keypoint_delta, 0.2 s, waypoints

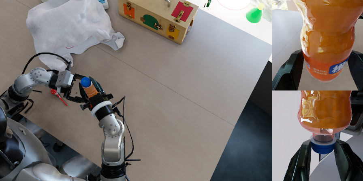R -149 715 250, -52 12 84, -85 -1 -53, 30. L -156 820 254, 95 24 -22, -23 0 -97, 58. Camera 971, 0 95 30, 100 0 0

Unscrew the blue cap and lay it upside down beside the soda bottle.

R523501518428493452484493476 L506500518491496504485497421
